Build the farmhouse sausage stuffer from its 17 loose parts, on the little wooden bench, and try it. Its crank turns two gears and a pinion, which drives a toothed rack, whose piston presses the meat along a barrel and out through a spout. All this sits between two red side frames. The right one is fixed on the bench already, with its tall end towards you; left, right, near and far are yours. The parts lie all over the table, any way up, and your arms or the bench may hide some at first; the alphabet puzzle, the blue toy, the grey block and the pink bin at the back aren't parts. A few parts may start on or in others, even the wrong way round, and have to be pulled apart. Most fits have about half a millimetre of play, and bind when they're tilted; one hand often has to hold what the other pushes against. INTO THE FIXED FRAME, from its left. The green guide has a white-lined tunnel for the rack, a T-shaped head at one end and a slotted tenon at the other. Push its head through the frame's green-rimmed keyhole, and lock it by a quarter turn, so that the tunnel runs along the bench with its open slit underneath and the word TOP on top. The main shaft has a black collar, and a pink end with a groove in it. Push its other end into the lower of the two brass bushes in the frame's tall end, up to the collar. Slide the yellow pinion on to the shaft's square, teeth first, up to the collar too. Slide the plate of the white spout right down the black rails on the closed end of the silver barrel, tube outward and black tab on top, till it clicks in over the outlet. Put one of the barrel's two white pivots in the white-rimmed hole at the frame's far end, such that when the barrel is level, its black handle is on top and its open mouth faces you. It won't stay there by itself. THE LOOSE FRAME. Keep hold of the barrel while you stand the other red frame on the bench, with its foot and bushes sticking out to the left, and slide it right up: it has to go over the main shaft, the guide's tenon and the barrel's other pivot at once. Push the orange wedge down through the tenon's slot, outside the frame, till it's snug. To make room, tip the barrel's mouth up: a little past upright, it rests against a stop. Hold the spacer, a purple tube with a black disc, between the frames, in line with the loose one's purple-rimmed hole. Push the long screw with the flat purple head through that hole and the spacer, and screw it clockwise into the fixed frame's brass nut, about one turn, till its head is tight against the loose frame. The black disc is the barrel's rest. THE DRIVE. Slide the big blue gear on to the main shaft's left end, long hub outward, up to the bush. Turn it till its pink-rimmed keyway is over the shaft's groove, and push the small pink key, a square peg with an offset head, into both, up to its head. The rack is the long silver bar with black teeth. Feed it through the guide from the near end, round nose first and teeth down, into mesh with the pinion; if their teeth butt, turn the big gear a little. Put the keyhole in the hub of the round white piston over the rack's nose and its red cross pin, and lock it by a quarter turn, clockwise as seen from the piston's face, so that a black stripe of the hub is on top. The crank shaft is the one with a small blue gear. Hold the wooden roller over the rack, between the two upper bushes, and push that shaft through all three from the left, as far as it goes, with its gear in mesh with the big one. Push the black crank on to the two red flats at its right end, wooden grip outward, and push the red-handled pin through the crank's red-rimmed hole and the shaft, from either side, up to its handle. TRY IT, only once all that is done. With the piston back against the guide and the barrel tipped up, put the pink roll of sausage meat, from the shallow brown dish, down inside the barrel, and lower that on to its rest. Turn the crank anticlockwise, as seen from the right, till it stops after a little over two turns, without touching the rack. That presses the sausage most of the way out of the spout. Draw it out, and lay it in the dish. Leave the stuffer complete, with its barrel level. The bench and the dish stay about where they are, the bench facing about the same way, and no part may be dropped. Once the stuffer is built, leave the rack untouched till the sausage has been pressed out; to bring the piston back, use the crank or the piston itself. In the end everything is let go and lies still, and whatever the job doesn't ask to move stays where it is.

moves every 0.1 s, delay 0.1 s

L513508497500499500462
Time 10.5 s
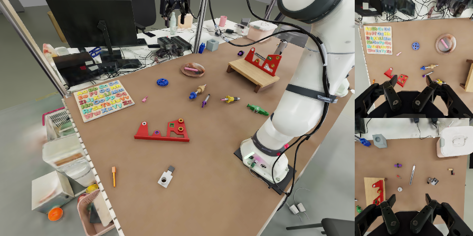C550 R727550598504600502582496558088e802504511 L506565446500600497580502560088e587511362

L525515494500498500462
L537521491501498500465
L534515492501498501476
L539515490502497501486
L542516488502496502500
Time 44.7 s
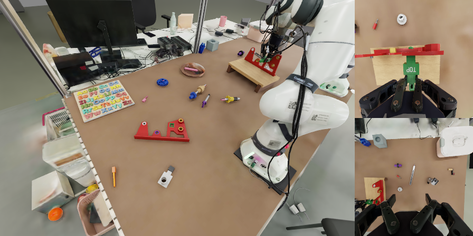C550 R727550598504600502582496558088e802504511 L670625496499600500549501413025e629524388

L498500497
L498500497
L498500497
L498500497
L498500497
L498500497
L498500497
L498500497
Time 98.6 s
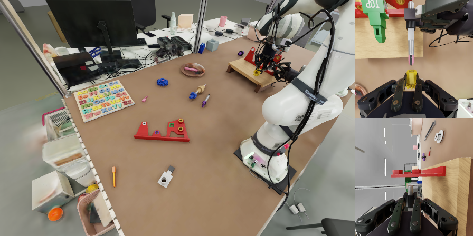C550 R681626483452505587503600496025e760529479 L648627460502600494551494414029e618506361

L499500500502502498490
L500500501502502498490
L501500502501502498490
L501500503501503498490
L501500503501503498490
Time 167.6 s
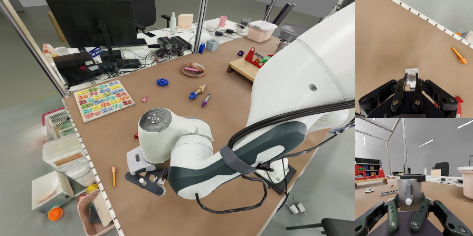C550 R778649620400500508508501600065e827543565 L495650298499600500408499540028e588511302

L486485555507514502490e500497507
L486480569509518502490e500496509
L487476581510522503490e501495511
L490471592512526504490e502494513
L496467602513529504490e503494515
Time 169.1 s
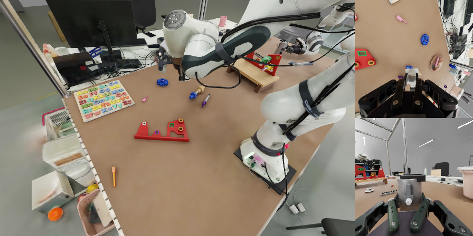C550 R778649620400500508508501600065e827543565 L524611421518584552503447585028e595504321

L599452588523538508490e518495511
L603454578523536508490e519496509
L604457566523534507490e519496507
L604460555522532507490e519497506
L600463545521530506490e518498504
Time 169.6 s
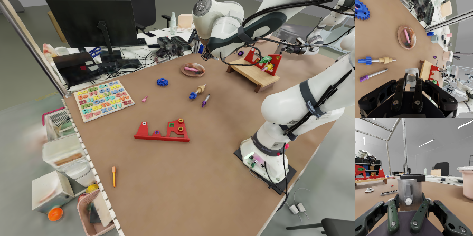C550 R778649620400500508508501600065e827543565 L568596455542570558544428554028e602501327

L594466536520527505490e517498503
L586469528519524504490e516499502
L576473521517520504490e515499500
L565476515515517503490e513499499
L552478510513514502490e511500497
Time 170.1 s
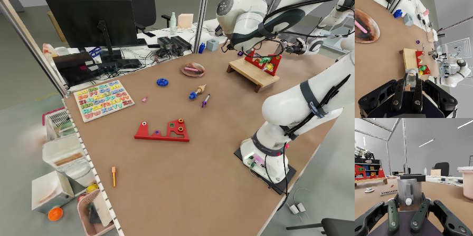C550 R778649620400500508508501600065e827543565 L607588468559559555560422518028e609501331

L537480506511510502490e508500496
L520483504508506502490e506500495
L506485502506503501490e503500494
L498486501504501501490
L494486500503500501490
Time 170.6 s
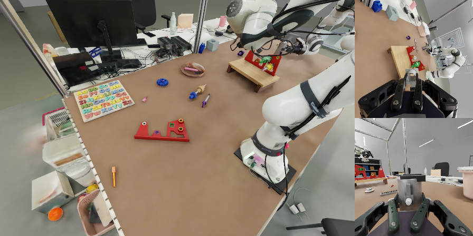C550 R778649620400500508508501600065e827543565 L622586470566554553562422504028e611501332

L494487501
L495487501
L495487501
L495487501
L495487501
L496487501
L497488500
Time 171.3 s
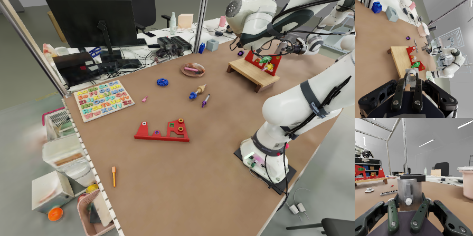C550 R778649620400500508508501600065e827543565 L621586470565554553562422503028e611501332

L498490500
L499495499
L499498499
hold
hold
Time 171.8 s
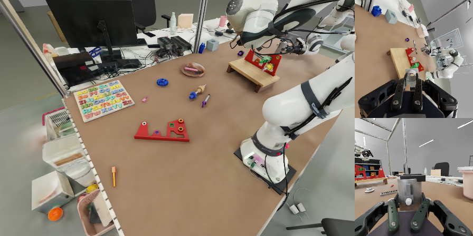C550 R778649620400500508508501600065e826542564 L620583470565553554562422502028e612501330

R500490500
R500479500
R498459499
R496440498500499499490
R486425492497496496490
R476418485495493494490
R467417478493490491490
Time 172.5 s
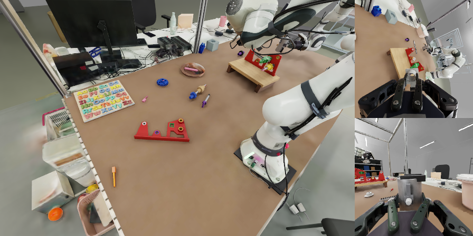C550 R777636622400499506506499600065e825535560 L620583470565553554562422502028e612501330

R462420474493489489490
R462426473492489488490
R463429474492490487490
R465432475492491487490
R466433476493491487490
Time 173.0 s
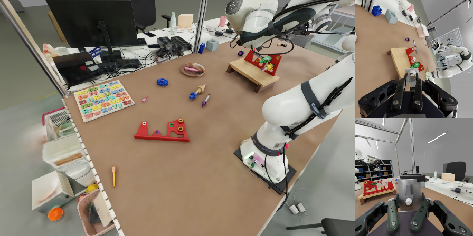C550 R762608616401507489490505599065e818517543 L620583470565553554563422502028e612501330

R464436475494491486490
R461438475494490485490
R456443474495489484490
R452447475496489483490
R454459477497490483490
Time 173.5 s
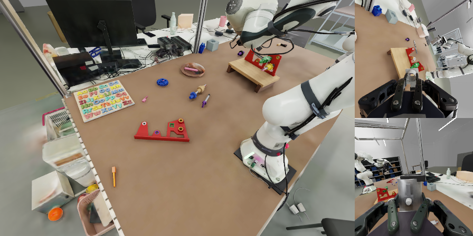C550 R746584607406517472474514596065e814508527 L620583470565553554562422502028e612501330

R458469479498492484490
R462477482499493485490
R475486490500497488490
R474489490501497488490
R471491489501496487490
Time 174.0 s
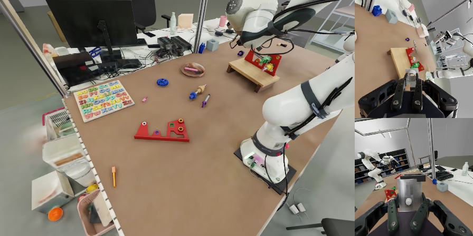C550 R730573598414529458462520590065e811505520 L620583470565553554562422502028e612501330

R465490485501495486490
R470491489502497488490
R469492489502497488490
R468494488503497487490
R464495485503496487490
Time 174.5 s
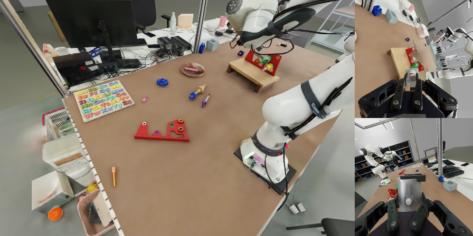C550 R719571591423538449456525586065e808505519 L620583470565553554562422502028e612501330

R470496490503498489490
R468497489504498490490
R467498489504498489490
R462498487504497489490
R468498492504499491490
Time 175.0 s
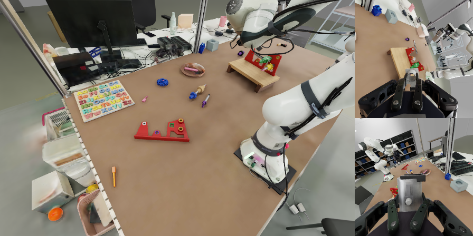C550 R707570582432548444451528583065e805506518 L620583470565553554563422502028e612501330

R466498491504499491490
R465499490505499491490
R461499487506498491490
R467498492505500493490
R466498490505500494490
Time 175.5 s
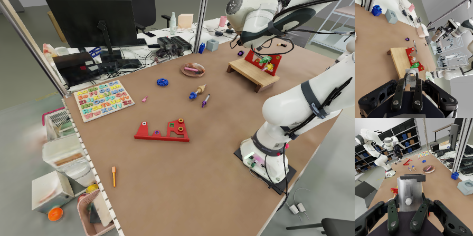C550 R695570573442555441447530579065e802506518 L620583470565553554562422502028e612501330

R465498489506500494490
R461498486507500493490
R466498490506501494490
R465497488506501495490
R464498487507501496490
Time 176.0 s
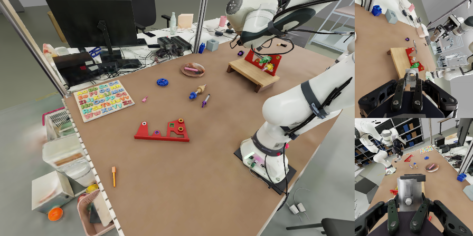C550 R684571564449562440444530578065e798507518 L620583470565553554562422502028e612501330

R461498484508501496490
R467497489507502496490
R465497487507502497490
R464497486508502497490
R460498483508502497490
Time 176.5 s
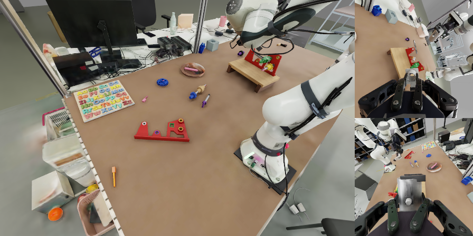C550 R674572555455567442442528577065e794508518 L620583470565553554562422502028e612501330

R465497487507502498490
R464498485507502499490
R464499484507502499490
R461501481508502499490
R466499486507503500490
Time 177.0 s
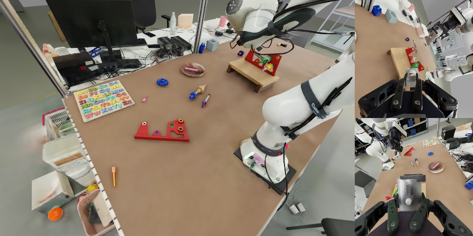C550 R664574545459572444440525576065e790510517 L620583470565553554562422502028e612501330

R466501484507503500490
R466503482507503501490
R463505478507503501490
R468502483506503501490
R469504481506503502490
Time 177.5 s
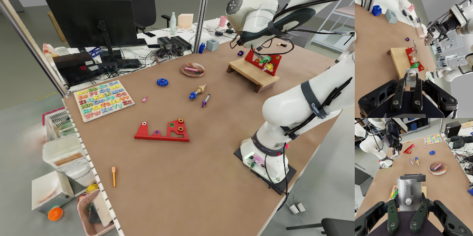C550 R654578535462576447438521575065e786511516 L620583470565553554562422502028e612501330

R468506481506503502490
R467509477507503503490
R471506482506504503490
R473509480506504503490
R475512479506504504490
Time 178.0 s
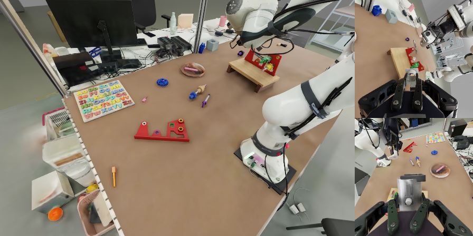C550 R646583524463578450436517575065e782513515 L620583470565553554562422502028e612501330

R475516475506504504490
R479512481505504504490
R480514479505504504490
R480515479506504505490
R479518475506504505490
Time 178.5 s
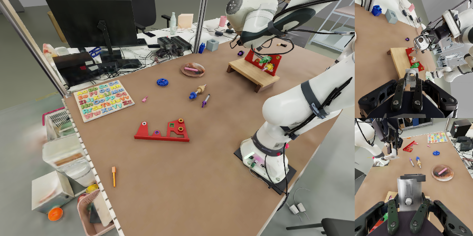C550 R640591514462579452435513575065e778514513 L620583470565553554562422502028e612501330

R483513480505504505490
R483514478505504505490
R482514478505504505490
R480517475506504506490
R483510482505504505490
